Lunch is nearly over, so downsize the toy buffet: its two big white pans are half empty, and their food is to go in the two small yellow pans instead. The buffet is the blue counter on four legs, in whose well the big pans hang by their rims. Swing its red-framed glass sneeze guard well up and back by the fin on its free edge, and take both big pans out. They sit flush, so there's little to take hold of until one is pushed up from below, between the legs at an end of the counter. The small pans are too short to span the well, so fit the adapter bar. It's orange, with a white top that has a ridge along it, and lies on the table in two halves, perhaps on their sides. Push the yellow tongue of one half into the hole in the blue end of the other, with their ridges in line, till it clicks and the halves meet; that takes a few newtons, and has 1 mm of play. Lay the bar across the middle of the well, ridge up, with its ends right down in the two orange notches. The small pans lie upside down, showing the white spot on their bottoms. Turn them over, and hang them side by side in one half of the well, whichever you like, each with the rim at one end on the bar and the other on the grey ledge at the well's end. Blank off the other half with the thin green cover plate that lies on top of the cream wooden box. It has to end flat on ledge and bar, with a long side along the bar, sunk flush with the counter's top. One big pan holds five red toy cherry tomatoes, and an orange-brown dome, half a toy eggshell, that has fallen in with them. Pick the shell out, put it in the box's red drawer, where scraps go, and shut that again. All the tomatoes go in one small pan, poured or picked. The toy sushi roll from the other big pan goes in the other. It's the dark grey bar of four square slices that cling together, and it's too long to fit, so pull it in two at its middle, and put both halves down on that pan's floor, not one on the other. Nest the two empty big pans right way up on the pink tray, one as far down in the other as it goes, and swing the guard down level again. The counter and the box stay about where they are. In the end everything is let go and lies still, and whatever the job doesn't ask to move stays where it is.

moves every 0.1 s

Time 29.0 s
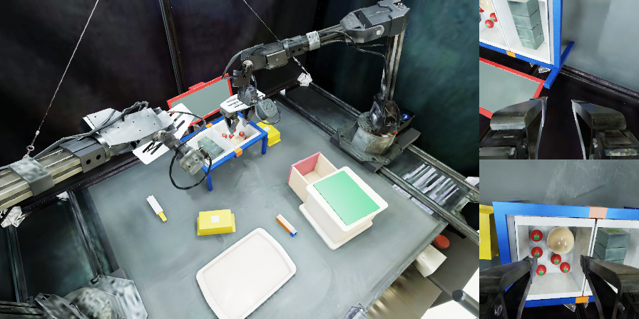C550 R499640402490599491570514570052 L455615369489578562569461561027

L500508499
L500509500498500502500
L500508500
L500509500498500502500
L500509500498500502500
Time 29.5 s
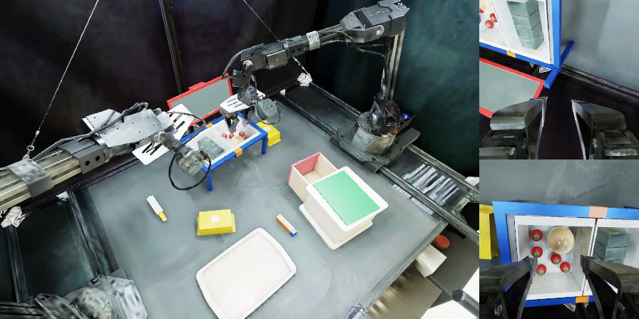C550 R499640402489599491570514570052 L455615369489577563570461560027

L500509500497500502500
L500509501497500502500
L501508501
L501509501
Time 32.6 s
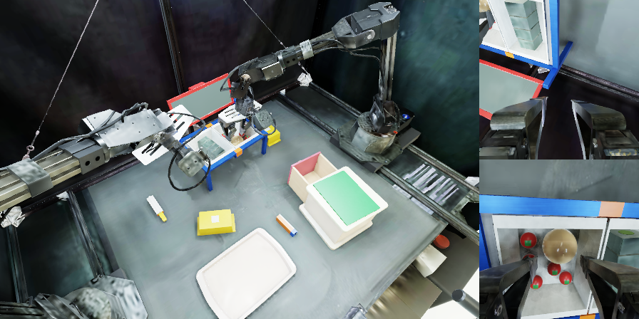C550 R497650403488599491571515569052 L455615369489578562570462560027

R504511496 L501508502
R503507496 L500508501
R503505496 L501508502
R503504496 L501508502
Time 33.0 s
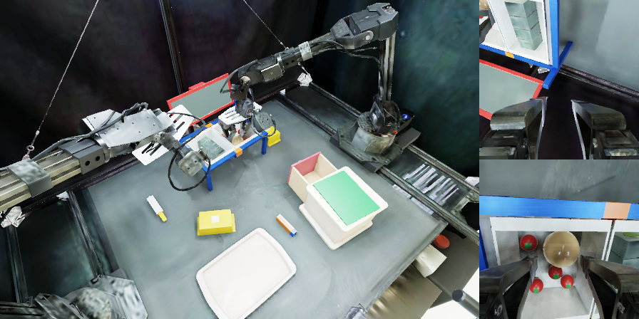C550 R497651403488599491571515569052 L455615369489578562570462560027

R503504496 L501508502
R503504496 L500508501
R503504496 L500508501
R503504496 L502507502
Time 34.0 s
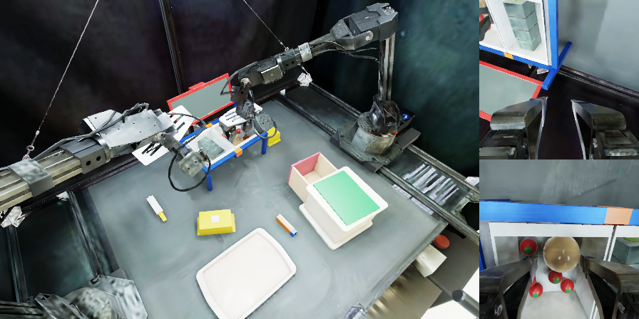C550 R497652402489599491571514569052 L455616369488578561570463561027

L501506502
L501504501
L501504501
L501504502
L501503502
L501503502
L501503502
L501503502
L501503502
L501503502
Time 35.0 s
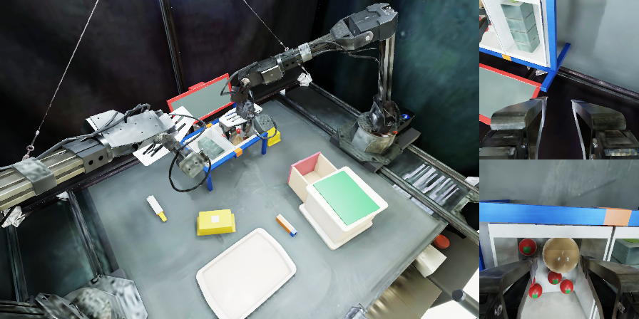C550 R497652402489599491571514569052 L455617369488578561570464561027

hold
hold
hold
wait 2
R500500501500501500494
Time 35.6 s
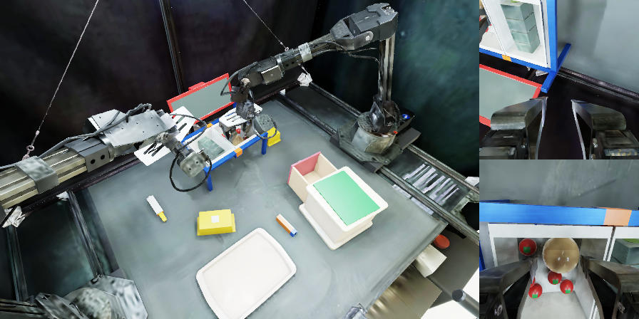C550 R497652402489599491571514569051 L455617369488579561570464561027

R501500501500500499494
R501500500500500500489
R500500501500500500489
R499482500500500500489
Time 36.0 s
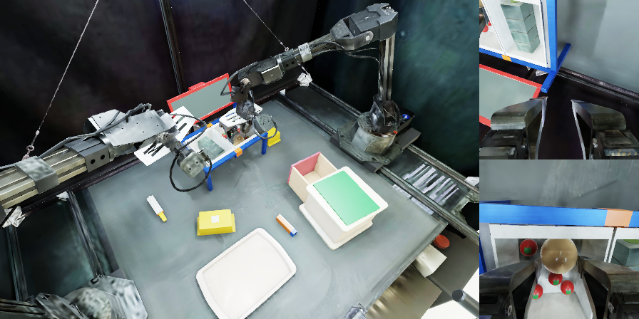C550 R498652402490599491571514570041 L455617369488579561570464561027

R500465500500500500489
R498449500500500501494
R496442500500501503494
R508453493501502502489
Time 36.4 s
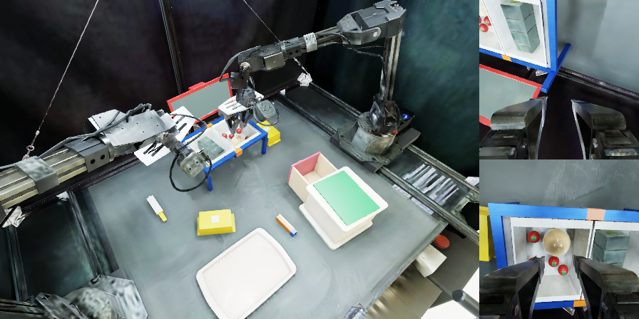C550 R499639401491599491571513569033 L455617369488579561570464561027

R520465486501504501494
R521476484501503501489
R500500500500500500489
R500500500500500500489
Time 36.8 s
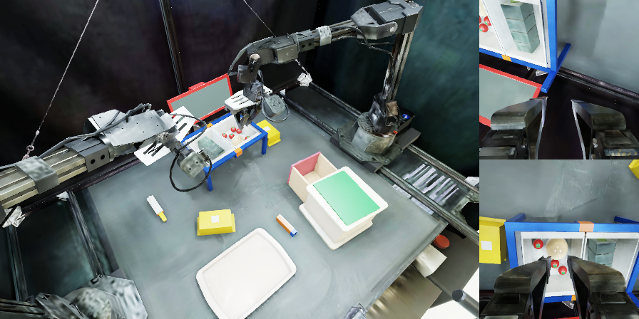C550 R503633397491599492572512569017 L455617369488579561570464561027

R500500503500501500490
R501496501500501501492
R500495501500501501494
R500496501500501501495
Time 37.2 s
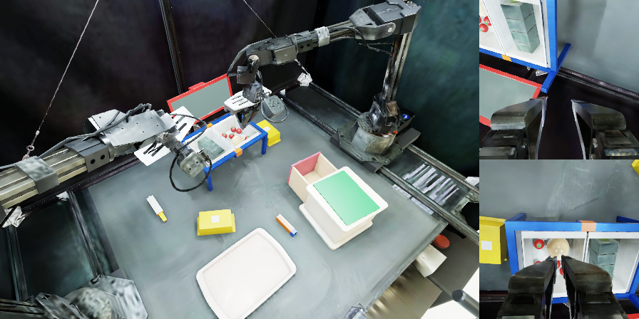C550 R503634398492599492572512568002 L455617369488579561570464561027

R500496501
R499495501
R499495501
R497496504500495501540
R494498507501488501540
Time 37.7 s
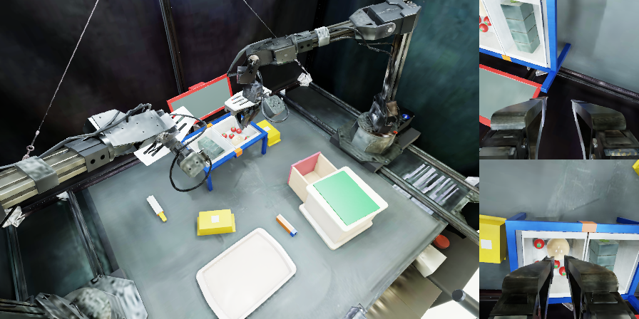C550 R503634398492599492569511572021 L455617369488579561570464561027

R492500508501484501539
R490501511501484500520
R490501512501484500507
R491502512501485500500
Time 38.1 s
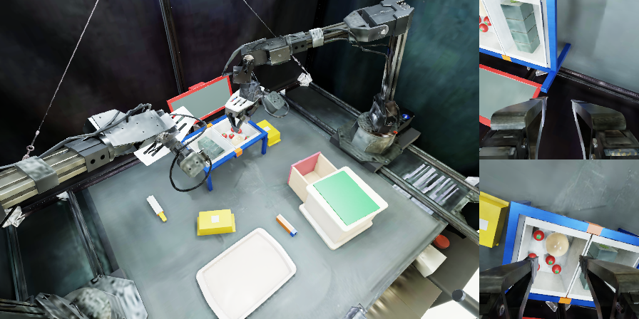C550 R501635400494600492551510585050 L455617369488579561570464561027

R492505509501490501500
R494507507501495501500
R494507505500497501500
R496508505
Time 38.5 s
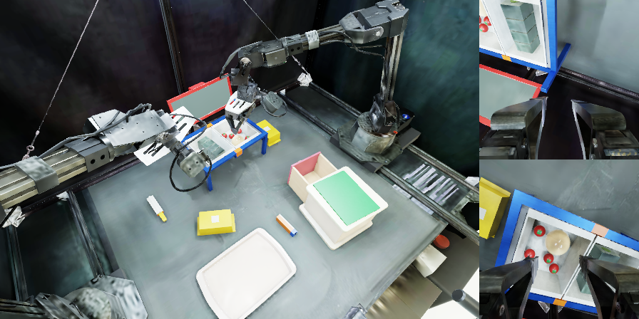C550 R500637401495600492543509590050 L455617369488579561570464561027

R497508505500498500500
R497508505
R498508505500499500500
R499505505
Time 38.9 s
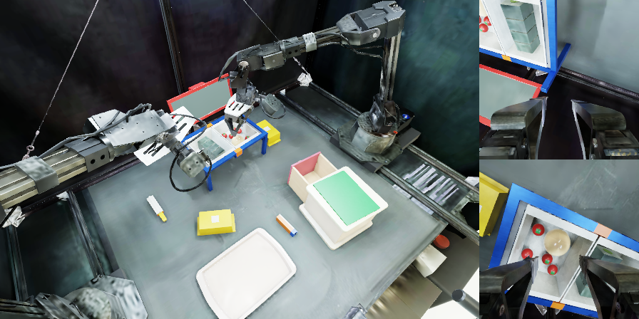C550 R499640401495600492541510591050 L455617369488579561570464561027

R500503505
R500501505
R500501505
R500502505
R499500505
R500500505
R499500505
R499500505
R499500505
R499500505
R499500505
R499500504
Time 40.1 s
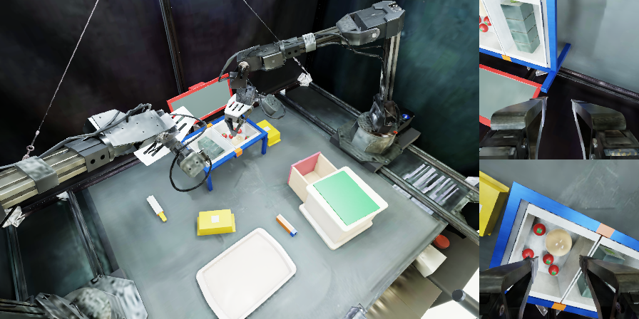C550 R499640401495600492541510591050 L455617369488579561570464561027

R500500503
R500500503
R500500503
R500500503
R500500503
R500500503
R500500503
R500500503
R500500503
R500500503
R500500503
R500500503
R499509503
R499518502501500499500
R499522501
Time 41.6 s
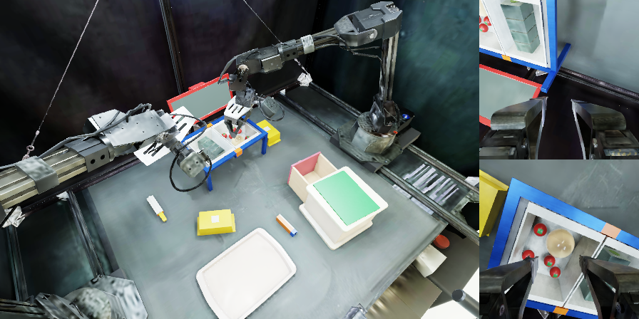C550 R498643402495600492541509591050 L455617369488579561570464561027

R500520499
R500517498
R500511498
R500509498
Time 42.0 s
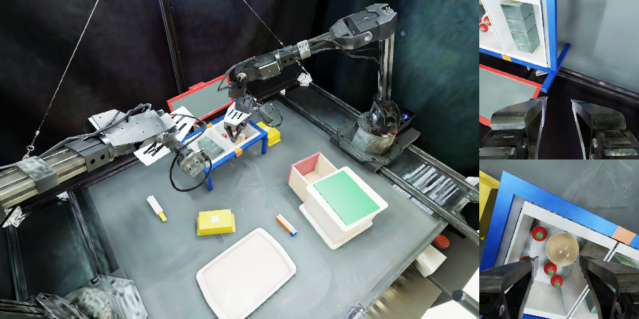C550 R498648402495600493542509590050 L455617369488579561570464561027

R501509497
R501509497
R500509497
R500509497
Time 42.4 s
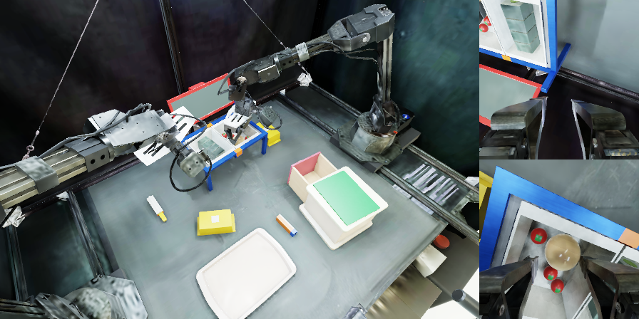C550 R498651402495600493542509590050 L455617369488579561570464561027

R500508497
R501505497
R501503497
R501502497
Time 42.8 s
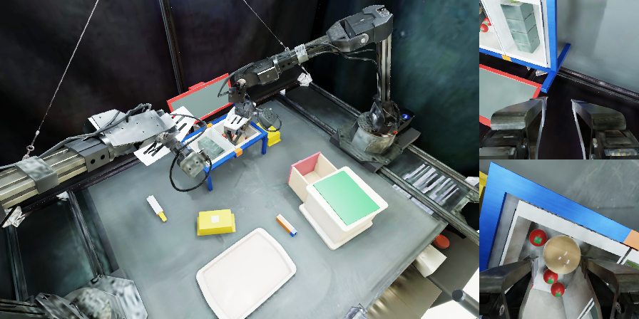C550 R498653402495600493542509590050 L455617369488579561570464561027

R501502497
R501501497
R501500497
R501500497
R501500497
R501500497
R501501497
R501500497
R500500497
R500501497
R500501498
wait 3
R501500498
R501501496500499500500
R500500497
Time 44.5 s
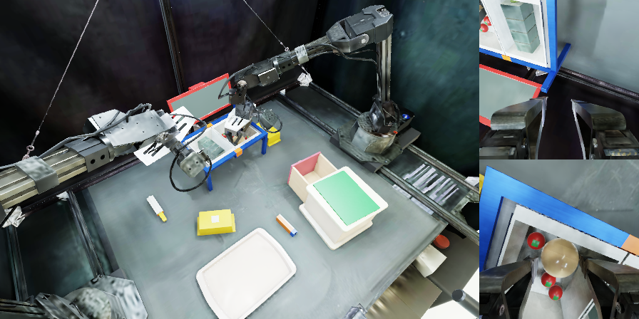C550 R498653401495600493541508591050 L455617369488579561570464561027

hold
hold
hold
R500500500500500500494
R500500500500500500494
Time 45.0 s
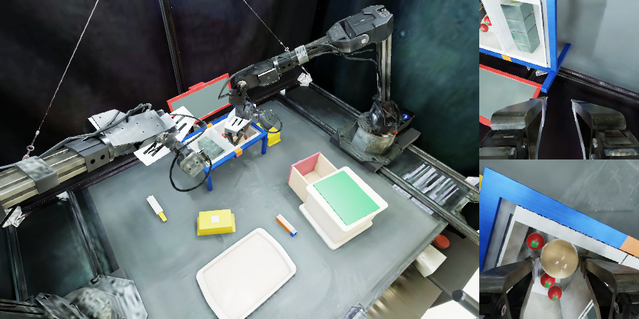C550 R498653401495600493541508591046 L455617369488579561570464561027

R500500500500500500488
R500500500500500500488
R500500500500500500488
R500500500500500500494
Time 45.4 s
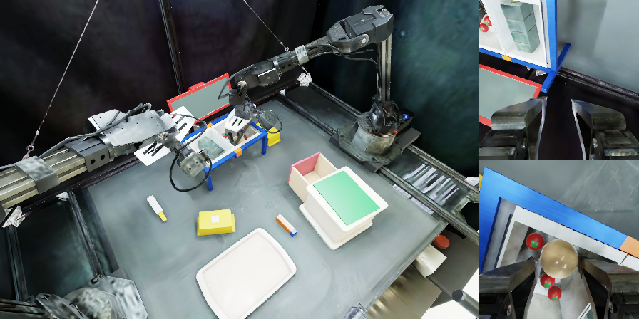C550 R498653401495600493541508591042 L455617369488579561570464561027

R500500500500500500494
R500500500500500500494
R500500500500500500504
hold
R500485500
R500471500
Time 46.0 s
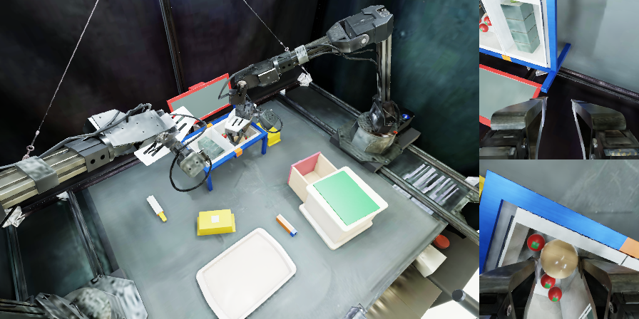C550 R499652401497600493541508591042 L455617369488579561570464561027

R498457500
R496450500
R500450498
R505452496500503502500
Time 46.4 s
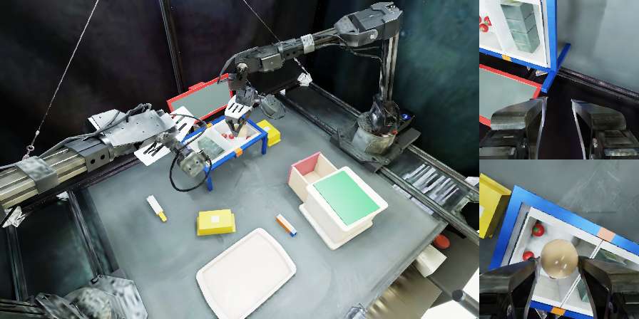C550 R500639401498600493541508591042 L455617369488579561570464561027

R516466488500507502500
R525480482501510501500
R532490478501511500500
R535495477501511500500
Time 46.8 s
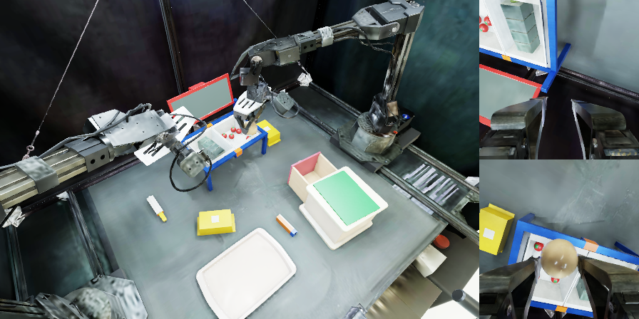C550 R509633394497600494551507586042 L455617369488579561570464561027

R535496478501511500500
R535496478501511500500
R524497485501507500500
R524498485501507500500
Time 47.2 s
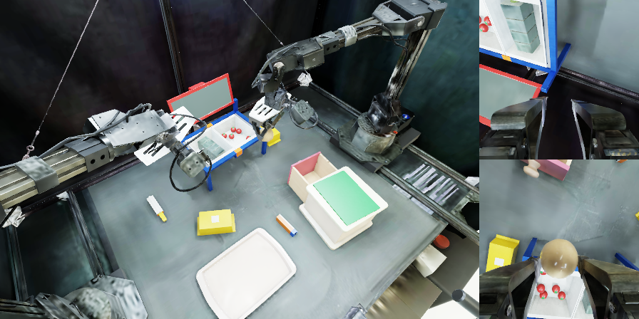C550 R520632387497600495560505579042 L455617369488579561570464561027

R528499484501510500500
R534499479501511500500
R524499484500506500500
R523501484500507500500
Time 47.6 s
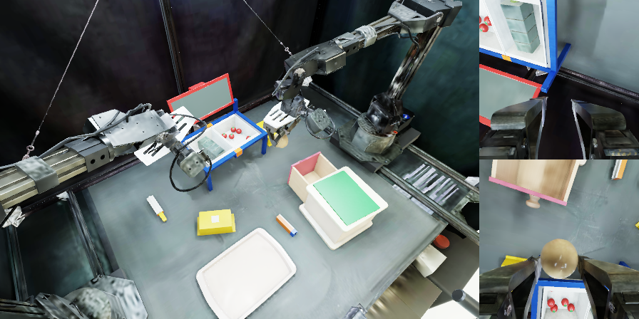C550 R530632381497600496568505573042 L455617369488579561570464561027

R527503484501510499500
R533504478501511499500
R524503484501506499500
R523505485501507499500
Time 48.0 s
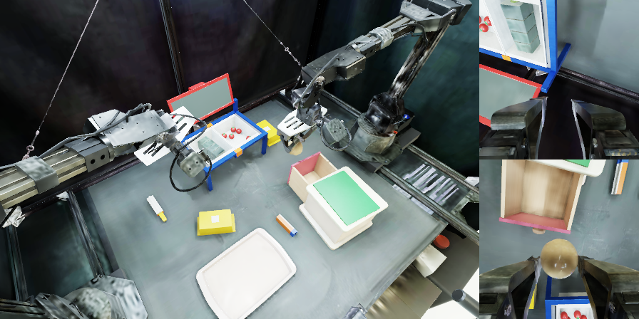C550 R540633375498600498576503565042 L455617369488579561570464561027

R527508484501510499500
R532510479501511499500
R523508484500506500500
R521514486500506499500
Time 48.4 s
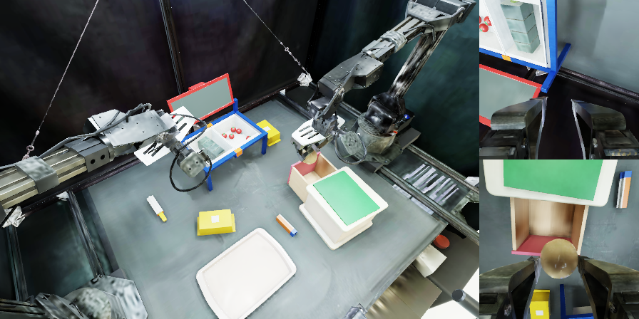C550 R549636369499600498582502557042 L455617369488579561570464561027

R522520486501509499500
R520519488501508499500
R513524491501503500500
R506532497
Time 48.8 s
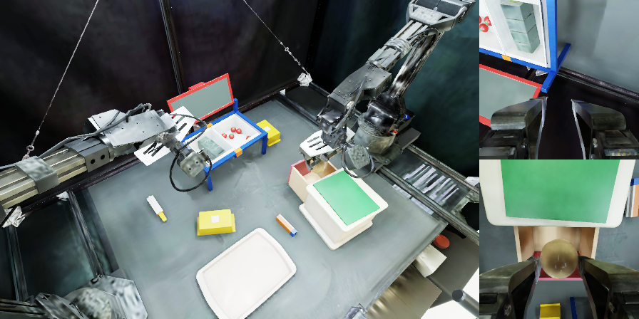C550 R555643366499600499586502551042 L455617369488579561570464561027

R502536499
R501533500
R501528500
R501518500
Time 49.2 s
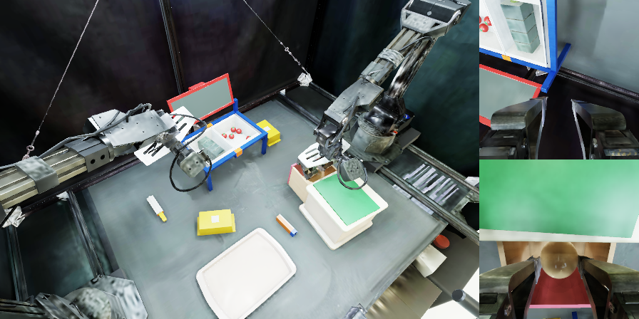C550 R555652366498600499586502551042 L455617369488579561570464561027

R501516501
R501515501
R501515500
R501514501
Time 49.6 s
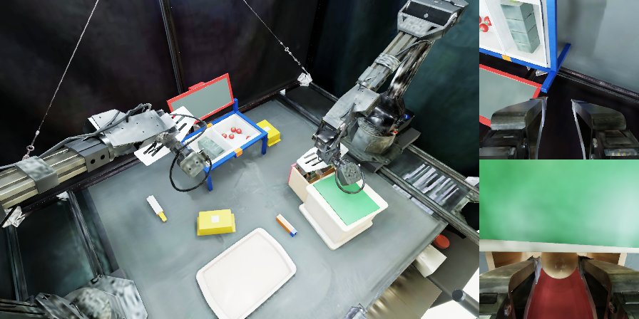C550 R555657365498600499586502551042 L455617369488579561570464561027

R501513500
R501512501
R501511501
R501510501
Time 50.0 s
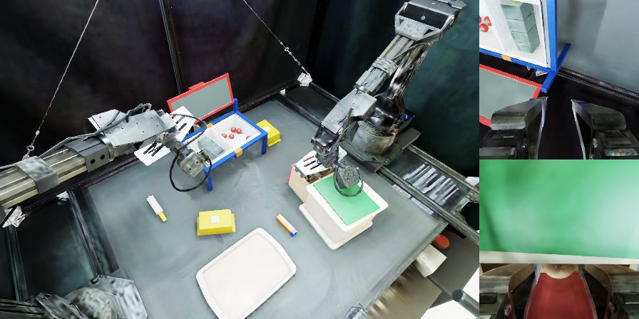C550 R555660365498600499586502551042 L455617369488579561570464561027

R501508501
R501506501
R501504501
R501503501
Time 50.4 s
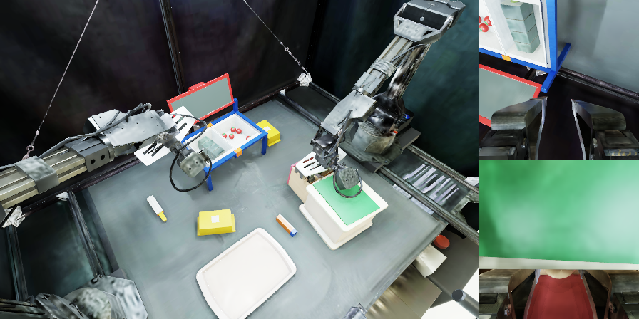C550 R555661365499600499586502551042 L455617369488579561570464561027

R501503501
R501503501
R501503501
R501503501
R501503501
R501503501
R501503501
R501503501
R501502501
R501502501
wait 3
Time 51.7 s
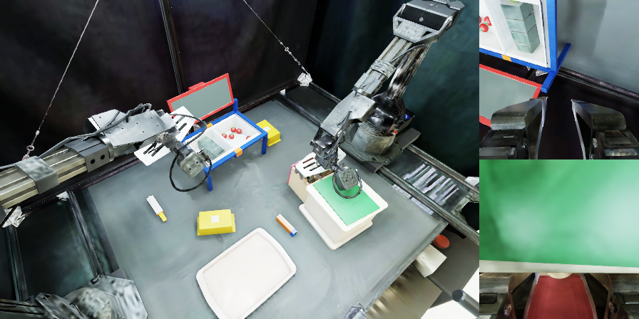C550 R555661366499600500586501551042 L455617369488579561570464561027

R500501500500501499514
R500500500500501499505
hold
hold
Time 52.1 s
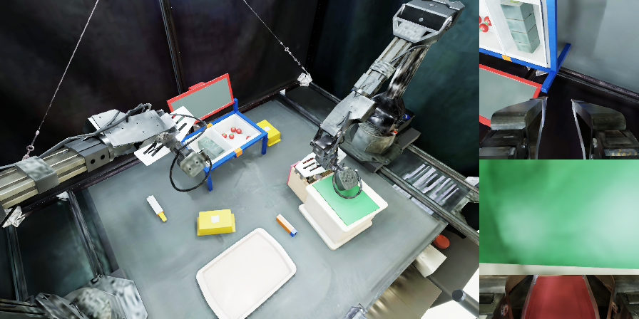C550 R555661366499600500586501550046 L455617369488579561570464561027

hold
hold
hold
R499488500
R499475500
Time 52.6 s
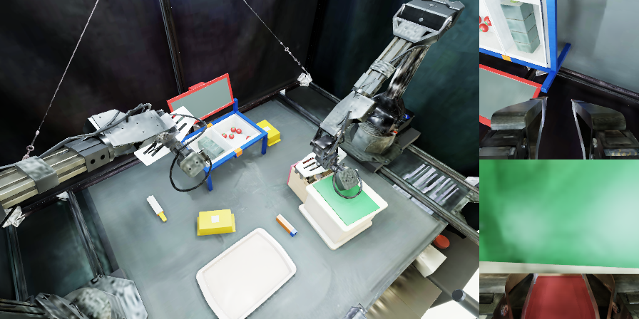C550 R556660366501600500587499550046 L455617369488579561570464561027

R498462499499500501494
R497456499499500502494
R497452499499500502488
R497450500499500502488
